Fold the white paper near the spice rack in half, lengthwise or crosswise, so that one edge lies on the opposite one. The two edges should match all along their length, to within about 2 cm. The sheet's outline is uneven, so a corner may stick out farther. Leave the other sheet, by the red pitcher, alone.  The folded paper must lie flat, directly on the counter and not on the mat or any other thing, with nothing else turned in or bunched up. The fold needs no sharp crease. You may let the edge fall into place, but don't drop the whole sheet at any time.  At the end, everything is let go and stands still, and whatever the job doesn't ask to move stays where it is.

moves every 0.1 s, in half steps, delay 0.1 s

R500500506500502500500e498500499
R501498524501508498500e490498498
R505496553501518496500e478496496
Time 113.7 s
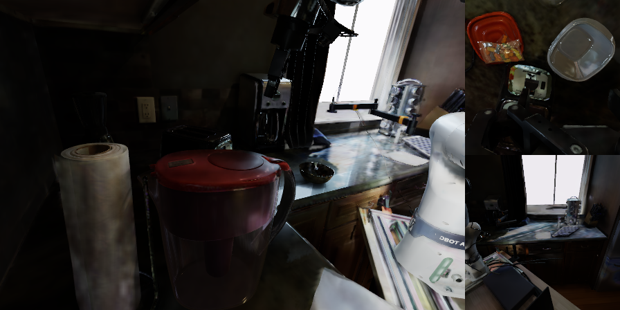C522 R525523398480598505473500404088e652458354

R511492592504532495500e464492492
R516486629505544493500e446488494
R526482663507556492500e430486498
R539482690507564488500e416486506
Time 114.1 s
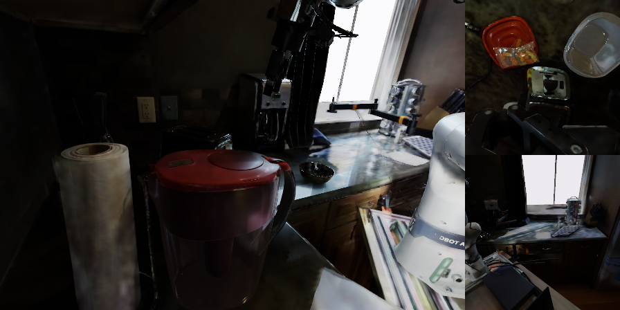C522 R528523410482598509460501408088e649457353

R557482710508574486500e405486517
R580482727506582485500e400486531
R606482739506588485500e399490548
R634484748504592484500e403494565
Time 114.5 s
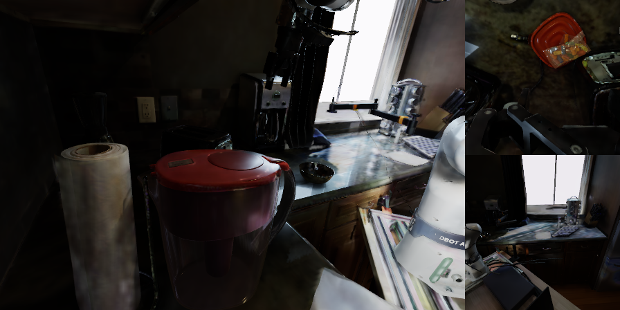C522 R538522441490598517430505429088e639455354

R598486676503568486500e426496557
R620488676503570486500e434500571
R649488679503580486500e444504581
R703488700503594486500e451508597
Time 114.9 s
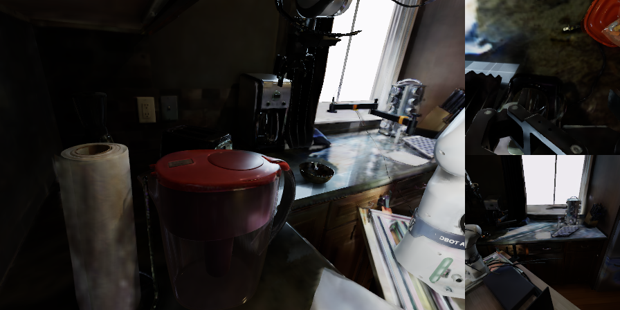C522 R560521474504598520407511465088e629455363

R661490654502570490500e466508581
R686494650501574492500e477512592
R714496640502580490500e491516600
R763496640503592488500e504522609
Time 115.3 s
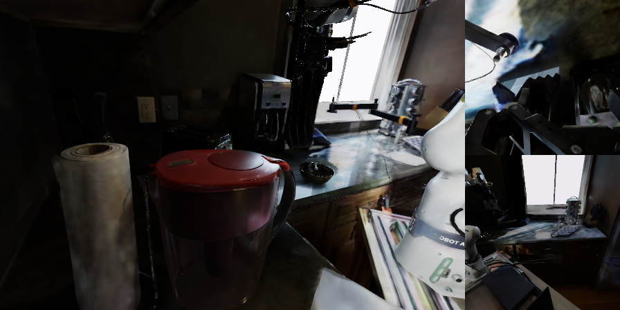C522 R591521498515597517401514503088e625456374

R704494604501570492500e507518586
R722498592501570492500e519522589
R735498575503574493500e532526588
R772500562504584491500e550530591
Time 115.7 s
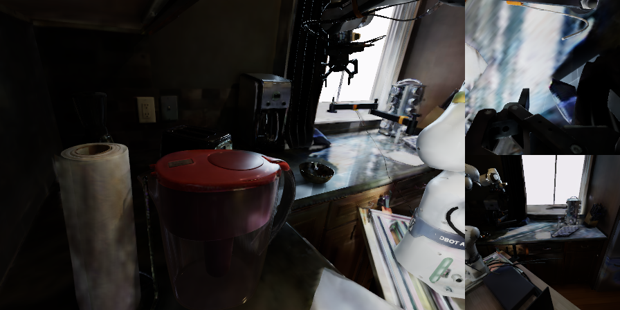C522 R622522511522597512408517535088e627458384

R710498544502564494500e545524571
R714502529501562496500e555528569
R705502514501562496500e558528561
R713500500502564494500e563530557
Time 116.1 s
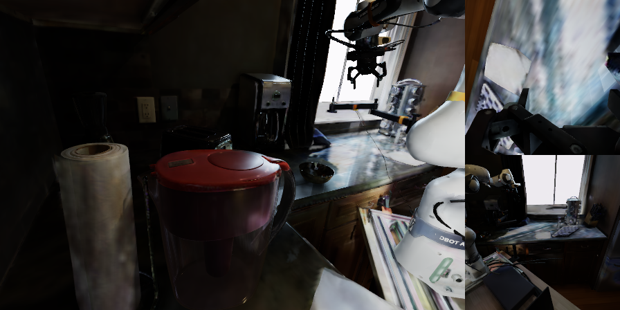C522 R663524517528596504428518567088e635461393

R710502490502562494500e566530552
R684502484501554496500e562528544
R641500487501542496500e551526535
R587496491501530498500e535520527
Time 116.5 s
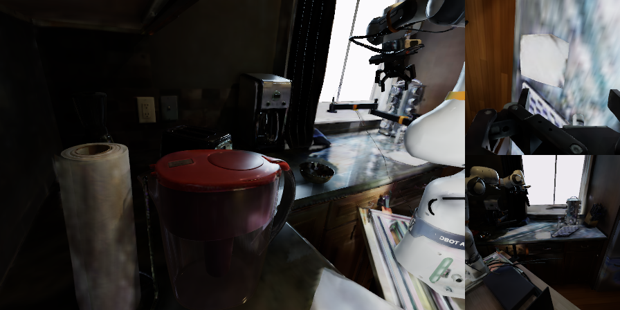C522 R691526514530595498447518583088e642464398

R539492498499518497500e521514519
R510490502499510497500
R499488504499506497500
R499488504
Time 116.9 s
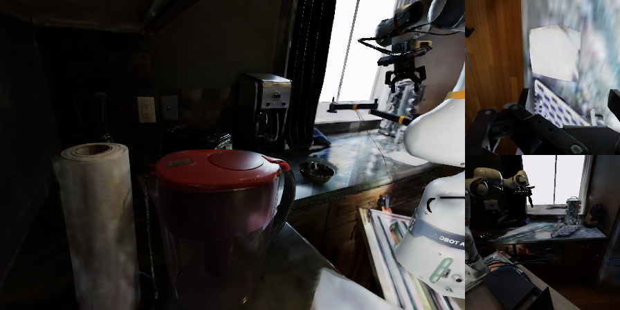C522 R698526514529596496454517587088e646465400

R504490501
R506490500
R506494500
R504496501
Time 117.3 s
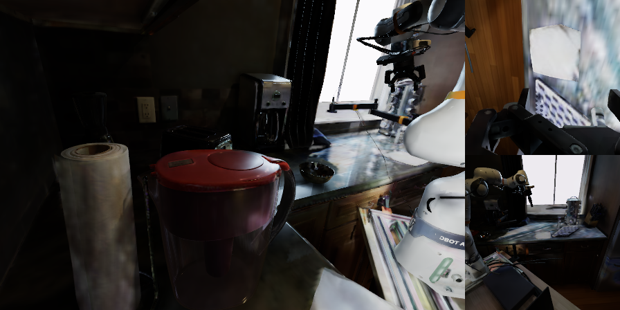C522 R698525513530595496456518588088e646466400

hold
hold
hold
hold
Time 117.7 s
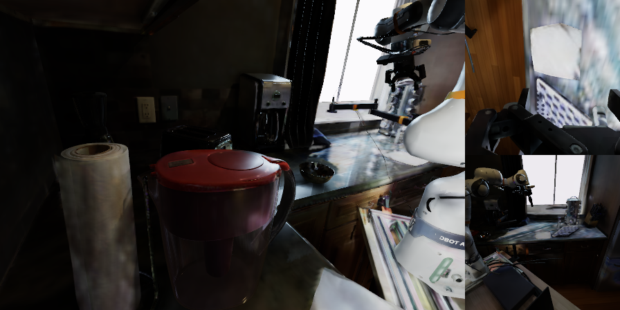C522 R699525514530595495456518588088e646466401

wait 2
R504514506e506504507
R519554529500496506500e522522530
R539612558499492514500e548550560
R562678589501488524500e576586590
R580738607502486533500e601624610
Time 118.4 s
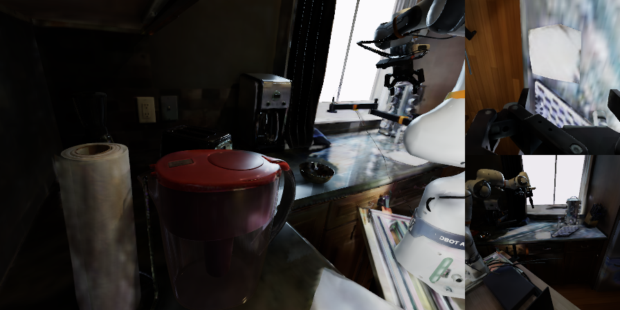C522 R701532516528596494456519588088e649469405

R563692587504488529500e581606588
R563708585506488533500e587626586
R557712578510488534500e582638575
R555720569512490535500e581646566
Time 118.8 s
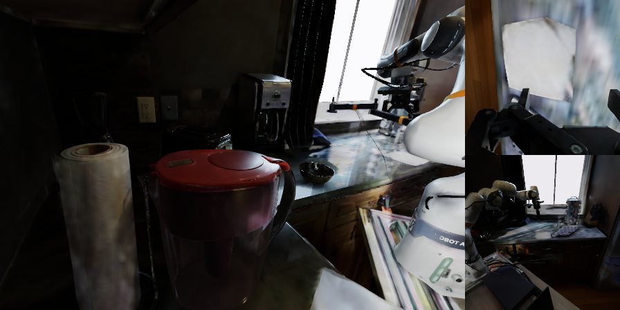C522 R712565526516599493450514586088e662485417

R551708557514492531500e573644555
R538660545512494524500e554616538
R518588537511496515500e530574522
R502528533510496508500
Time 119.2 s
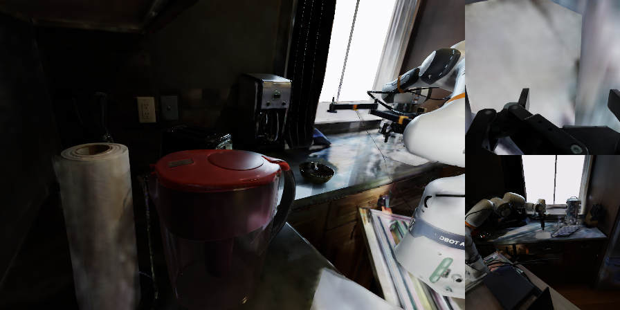C522 R720596530503600496448505585088e672502424

R491490529509494506500
R489480523507494503500
R489486517505494504500
R490492509503494503500
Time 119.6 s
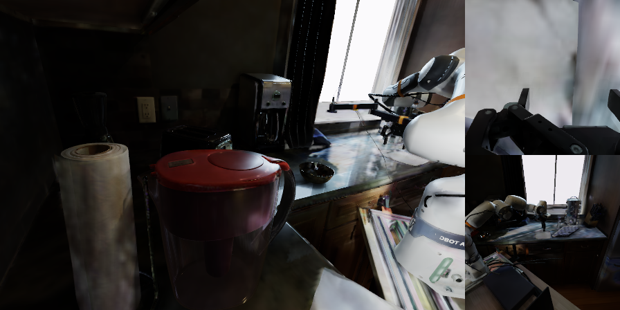C522 R721598533501600499448502585088e673507425

R491496505503496503500
R492500503
R496500500
hold
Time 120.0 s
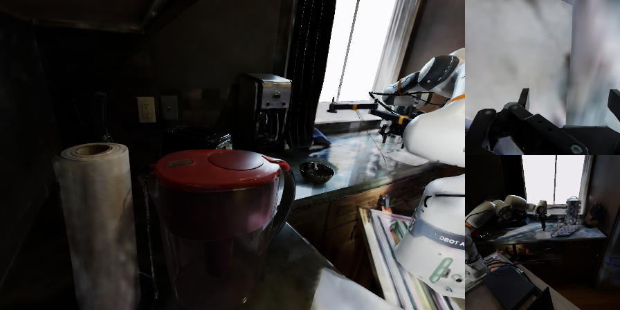C522 R720597534499600500446500584088e673507425

hold
R503500497
R503500497
hold
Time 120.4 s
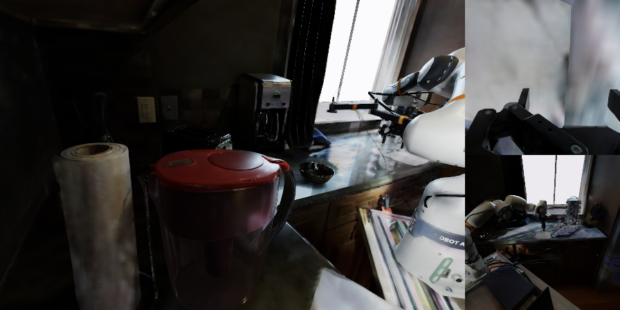C522 R720597535499600500446499584088e673507426

hold
R497498497
R497498497
R497498497
R499498497
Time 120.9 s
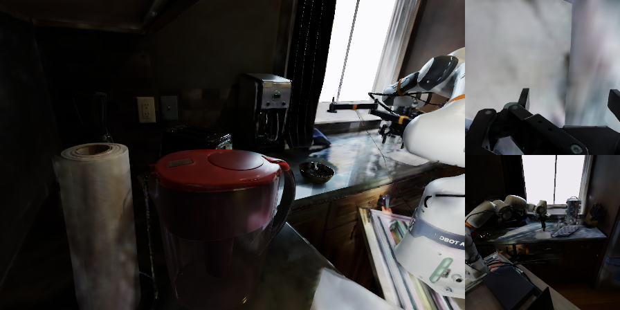C522 R720597535500600500446500584088e673506426

hold
hold
hold
hold
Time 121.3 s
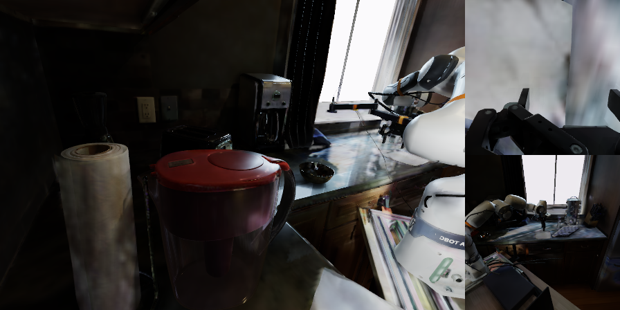C522 R720597534500600500446500584088e673506425

hold
R498514499500500500460
R496526499500500500460
R496532499500500500460
R498532499500500500461
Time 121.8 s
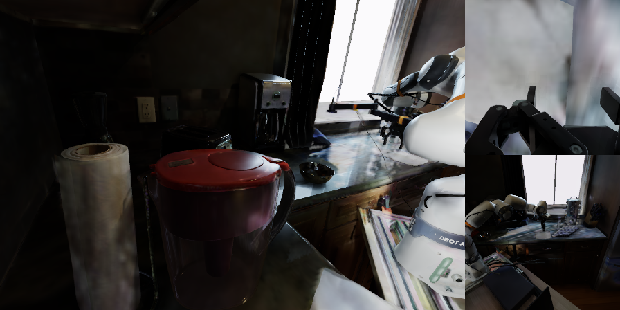C522 R720599534500600500446500584070e673506425

R499528502500500500471
R500526504500500500481
R502522507500500500491
R503520508
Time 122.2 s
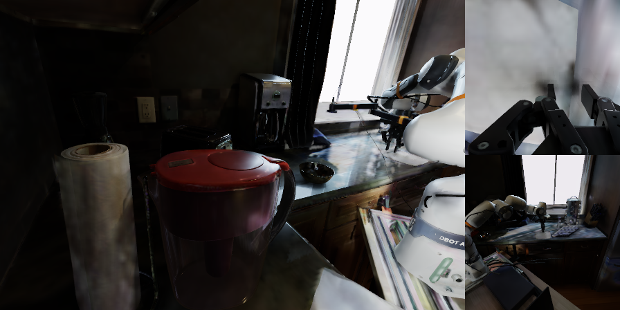C522 R719602533500600499446500584036e673506425

R503518510502500501464
R503516510503500499464
R503514510503500499467
R503512510500500500477
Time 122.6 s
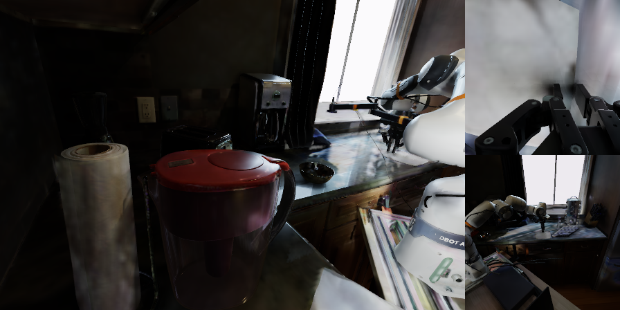C522 R719603533500600500445500584017e673506425

R503510508500502500488
R503510508500502500491
R503510508500502500491
R503508508500502500491
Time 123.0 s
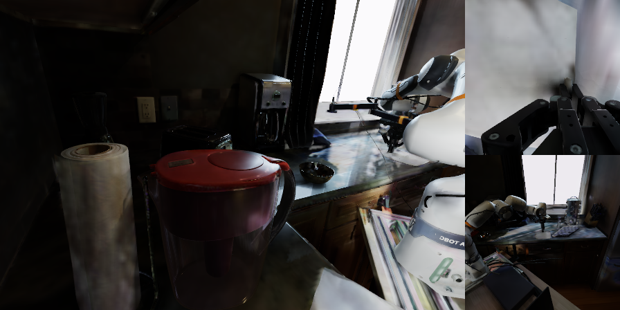C522 R719603533500600500445500584009e673506425

R503508508
R502508505
R501508503
R500508500
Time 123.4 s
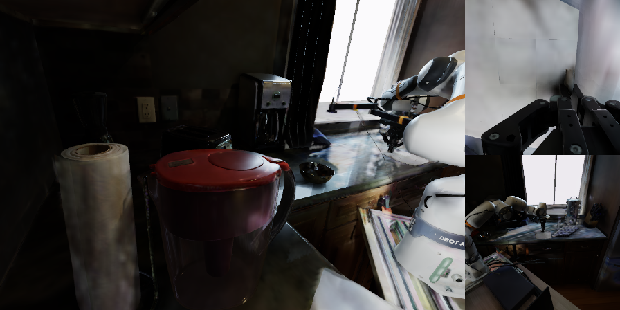C522 R719603534500600500446500584009e673507426

R500498500
R499490497
R497478497504500501491
R496468494505500504491
